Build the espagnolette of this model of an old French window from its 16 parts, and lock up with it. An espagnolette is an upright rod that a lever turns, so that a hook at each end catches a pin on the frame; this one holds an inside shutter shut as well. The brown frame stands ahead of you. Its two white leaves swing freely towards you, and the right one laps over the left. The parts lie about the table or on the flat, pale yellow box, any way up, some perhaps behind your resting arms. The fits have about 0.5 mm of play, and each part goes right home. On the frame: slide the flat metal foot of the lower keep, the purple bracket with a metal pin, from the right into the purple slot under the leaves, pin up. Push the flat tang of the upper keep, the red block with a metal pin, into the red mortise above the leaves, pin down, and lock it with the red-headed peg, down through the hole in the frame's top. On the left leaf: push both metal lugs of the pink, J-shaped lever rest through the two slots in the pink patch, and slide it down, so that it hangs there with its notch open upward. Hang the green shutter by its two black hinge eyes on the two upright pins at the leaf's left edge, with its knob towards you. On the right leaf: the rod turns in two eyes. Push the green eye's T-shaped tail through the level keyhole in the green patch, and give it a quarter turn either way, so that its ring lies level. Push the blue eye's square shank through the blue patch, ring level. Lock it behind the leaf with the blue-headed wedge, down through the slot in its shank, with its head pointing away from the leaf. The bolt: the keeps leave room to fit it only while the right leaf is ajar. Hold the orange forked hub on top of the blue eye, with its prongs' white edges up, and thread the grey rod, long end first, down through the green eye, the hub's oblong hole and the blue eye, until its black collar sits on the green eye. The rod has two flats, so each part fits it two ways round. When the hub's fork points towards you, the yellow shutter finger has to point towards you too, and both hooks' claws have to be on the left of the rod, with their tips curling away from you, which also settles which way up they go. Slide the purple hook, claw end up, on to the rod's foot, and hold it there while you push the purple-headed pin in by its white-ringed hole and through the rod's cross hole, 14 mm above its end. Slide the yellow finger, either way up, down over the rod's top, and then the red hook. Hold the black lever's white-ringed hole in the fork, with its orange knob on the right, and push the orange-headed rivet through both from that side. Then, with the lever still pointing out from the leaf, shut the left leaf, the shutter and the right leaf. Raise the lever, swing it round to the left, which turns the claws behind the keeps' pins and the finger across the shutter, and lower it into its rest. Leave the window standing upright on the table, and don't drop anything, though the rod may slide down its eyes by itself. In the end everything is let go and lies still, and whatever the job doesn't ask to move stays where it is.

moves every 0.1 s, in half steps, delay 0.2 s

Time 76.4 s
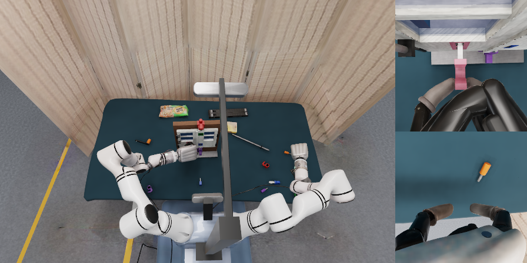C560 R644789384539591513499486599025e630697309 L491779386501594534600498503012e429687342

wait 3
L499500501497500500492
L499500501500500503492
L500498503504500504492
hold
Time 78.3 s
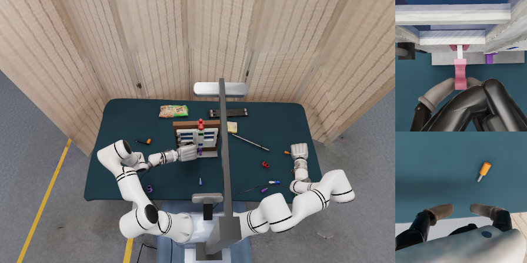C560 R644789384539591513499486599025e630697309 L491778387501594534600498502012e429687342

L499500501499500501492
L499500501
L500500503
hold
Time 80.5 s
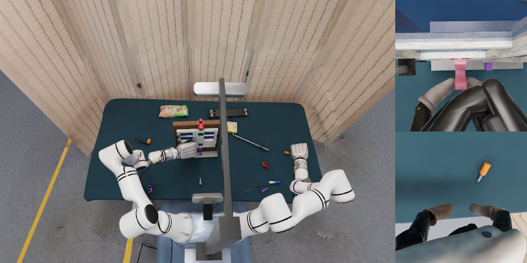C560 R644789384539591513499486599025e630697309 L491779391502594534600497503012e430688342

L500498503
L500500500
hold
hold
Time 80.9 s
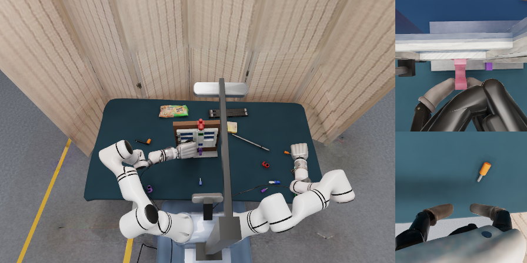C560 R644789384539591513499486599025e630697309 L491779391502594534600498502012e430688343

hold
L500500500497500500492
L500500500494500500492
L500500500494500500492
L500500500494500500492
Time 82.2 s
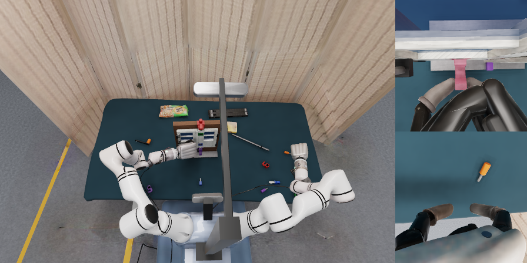C560 R644789384539591513499486599025e630697309 L491780391502594533600497503012e430689343

L500502500500500500492
L500504500506502500492
L500506500507500499492
L500506500508500500492
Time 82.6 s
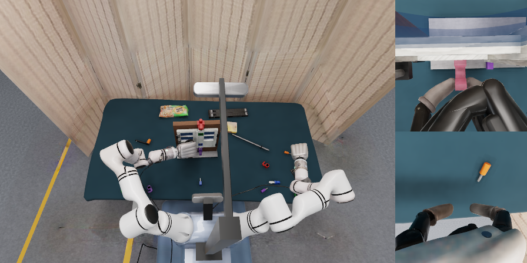C560 R644789384539591513499486599025e630697309 L491780391502595531600498502012e430689343

L500504500500500500492
L499504499493500501492
L499504499493500501492
L499502499493500501492
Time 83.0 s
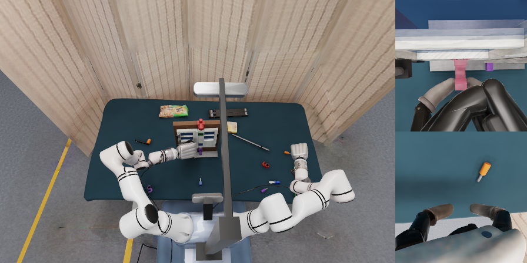C560 R644789384539591513499486599025e630697309 L491781391502594533600497503012e430690343

L499504499499500501492
L499506499504502502492
L499506499
L499504499
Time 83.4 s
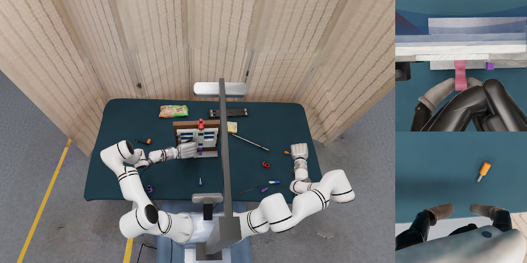C560 R644789384539591513499486599025e630697309 L491781391502595532600497502012e431690343

L499504499
L499504499
L499504499
L499504499
L499504499
L499504499
L499504499500500500529
L499504499500500500529
L499504499499500501518
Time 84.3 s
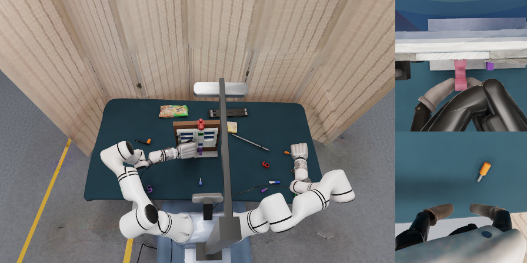C560 R644789384539591513499486599025e630697309 L491781391502595532600497502013e430690343

L499502499499500501505
hold
hold
hold
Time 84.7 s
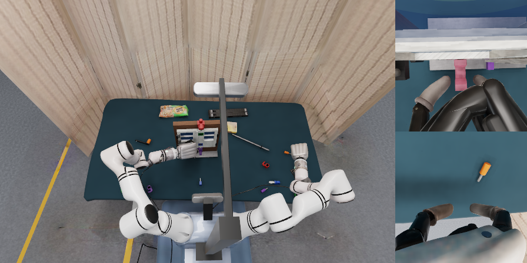C560 R644789384539591513499486599025e630697309 L491781391502595532600497502031e430689343

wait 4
L500480494
L499460490501500499500
L498446489
L498442486
L474466478504494499496
L449494471506488497500
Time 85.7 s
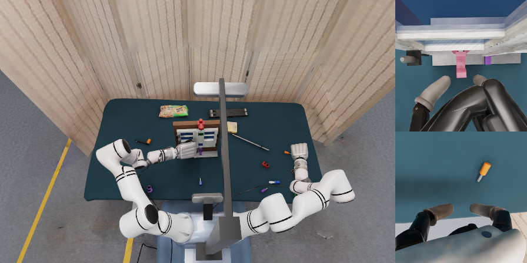C560 R644789384539591513499486599025e630697309 L491774388502595532600497502031e428684341

L442510466502486496500
L442516472503484497500
L438522473504482499500
L432528470503478500500
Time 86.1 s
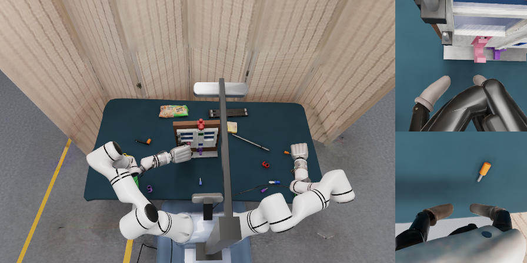C560 R644789384539591513499486599025e630697309 L483772382501593536600496508031e422682337

L458518481501486499500
L460518483501486499500
L447522480506482500500
L435532473503478500500
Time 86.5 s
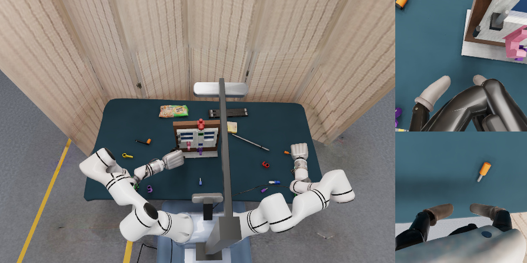C560 R644789384539591513499486599025e630697309 L472776378497592539598496519031e415687332

L458520481500484500500
L457518482501484501500
L447522480506480503500
L435532473506476503500
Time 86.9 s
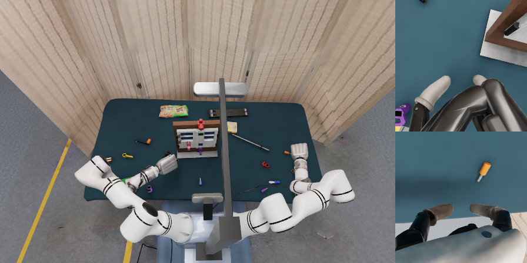C560 R644789384539591513499486599025e630697309 L462780374491591541595496529031e409694328

L458520481503484500500
L458520481501484501500
L446522479506480503500
L433530471505474506500
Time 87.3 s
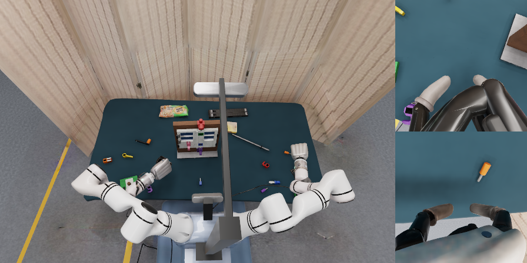C560 R644789384539591513499486599025e630697309 L453785370484589543591497541031e405700322

L458520481503484503500
L461518481501482501500
L447520478507478505500
L438528470505474506500
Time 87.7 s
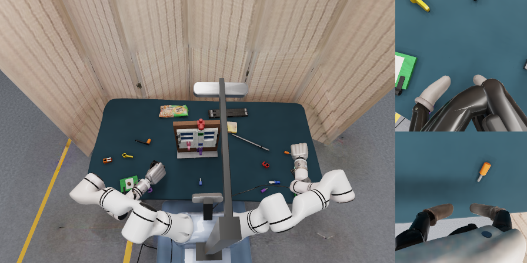C560 R644789384539591513499486599025e630697309 L443789366476587543585498552031e402707315

L438528470505474506500
L438526470507472505500
L442524472505474506500
L443524470505474506500
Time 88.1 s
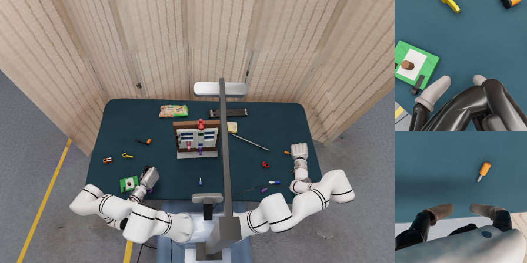C560 R644789384539591513499486599025e630697309 L431794360465584542576499565031e400715307

L442524472507474507500
L449522473505478506500
L468512483503486503500
L474508486503488503500
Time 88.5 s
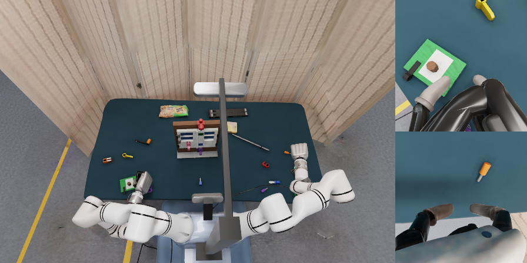C560 R644789384539591513499486599025e630697309 L420799355454580538564500577031e400722298

L472510487504486504500
L472510485503486503500
L478508488503490503500
L481506491503492503500
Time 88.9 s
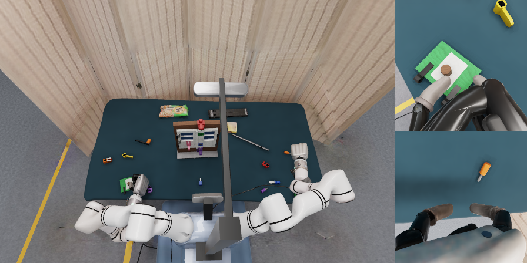C560 R644789384539591513499486599025e630697309 L414801352449578535557500582031e401726294

L485504492501492501500
L486504494501492501500
L486504494501494501500
L485504492501494501500
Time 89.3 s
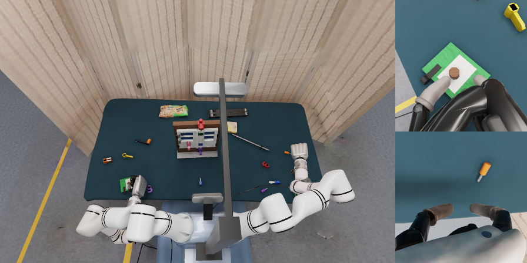C560 R644789384539591513499486599025e630697309 L411802350446577533552500585031e402728292

L486502494501494501500
L493502495
L496500498
L496500498
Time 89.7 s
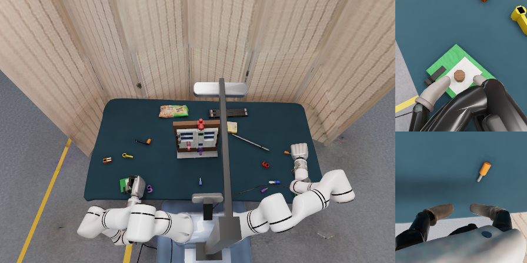C560 R644789384539591513499486599025e630697309 L410803349445577532550500587031e403729291

L496500498
L496500498
L496498498
L496498498
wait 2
L493512501
L487520504
L490522504
L494518503
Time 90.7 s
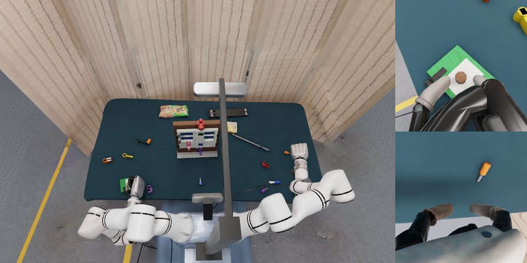C560 R644789384539591513499486599025e630697309 L408805350444576532549499587031e403730290

L496516501
L496514501
L496514501
L497514503
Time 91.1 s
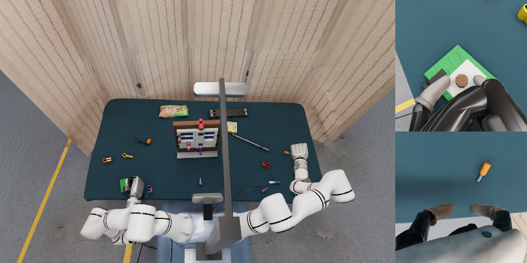C560 R644789384539591513499486599025e630697309 L406807350444576532549499587031e405732290

L499510501
L499508501
L499508501
L499506501499500501490
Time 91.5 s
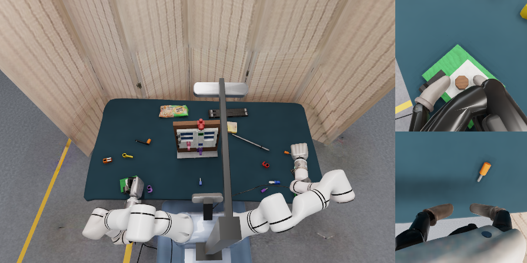C560 R644789384539591513499486599025e630697309 L406809351444576532549499587031e406733290

L500504500499500501490
hold
hold
hold
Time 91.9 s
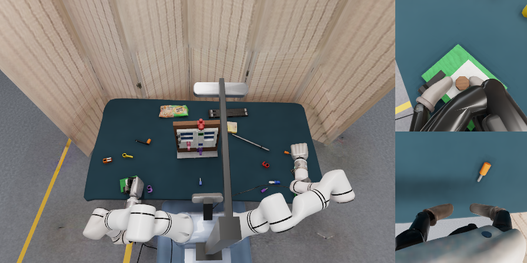C560 R644789384539591513499486599025e630697309 L405810351444576532549500587021e406734290

hold
L501500501500500500481
L501500501500500500481
L500500500500500500488
L500500500500500500488
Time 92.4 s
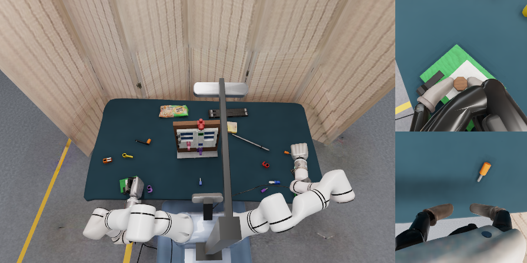C560 R644789384539591513499486599025e630697309 L405810351444576532549500587016e406734290

L500500500500500500488
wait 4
L508466503503504503490
L518432508505508506490
L530434518511518512490
L543454523513526518490
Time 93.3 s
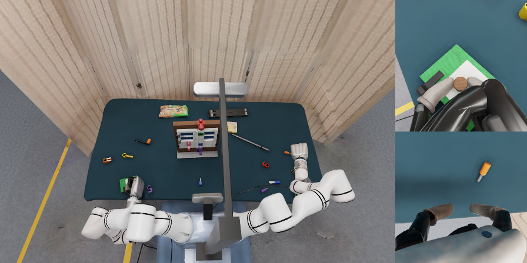C560 R644789384539591513499486599025e630697309 L407806351443575533551500586016e405732291

L551466524516528521490
L553466525516528521490
L553466522516528521490
L553466522517526519490
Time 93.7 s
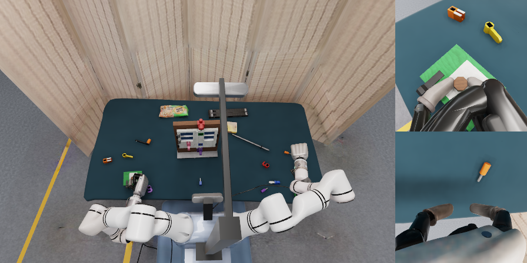C560 R644789384539591513499486599025e630697309 L415796355440563550564501576016e404730294

L553466522516526518490
L553466522516528518490
L550466522517528519490
L550466522517526522490
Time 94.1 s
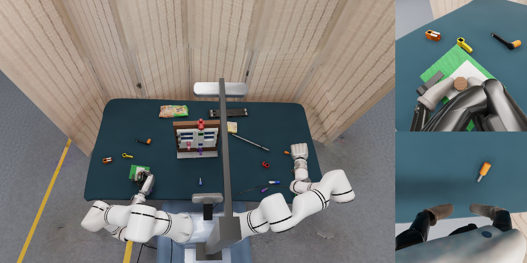C560 R644789384539591513499486599025e630697309 L425790360443547567577503563016e405731297

L551466521519526521490
L551468521517528519490
L550470519517526519490
L550470519519526521490
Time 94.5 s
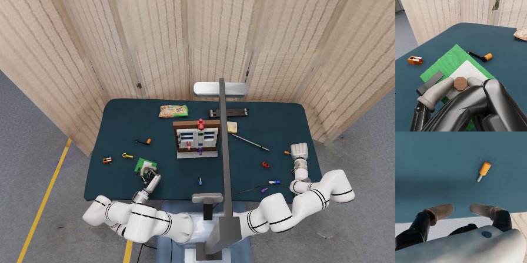C560 R644789384539591513499486599025e630697309 L437782365453527584588509547016e406730303

L550470519519526521490
L550470519519528521490
L550472519519528521490
L550472519519526521490
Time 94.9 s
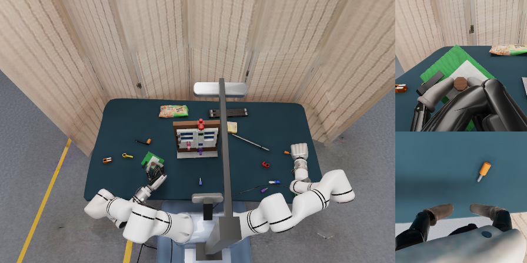C560 R644789384539591513499486599025e630697309 L445777368464511593593516534016e407728308

L550472519519526521490
L549472518519526521490
L547470519520526519490
L550472519520526519490
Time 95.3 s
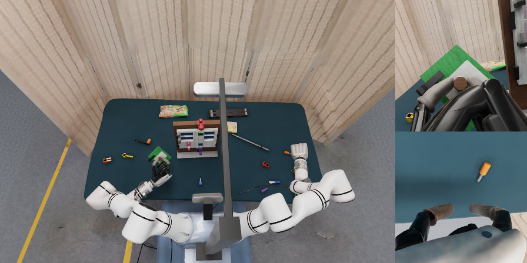C560 R644789384539591513499486599025e630697309 L455771372481494598594527520016e409725316

L550472519520526519490
L549472518520526519490
L549470518522524521490
L550470519522524521490
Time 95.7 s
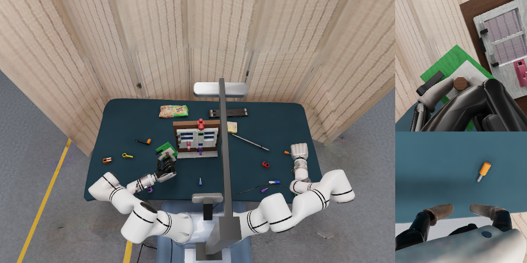C560 R644789384539591513499486599025e630697309 L465766376500479598592538508016e412720323

L550470519520526519490
L550470519522526521490
L550472519522524521490
L549472518522524521490
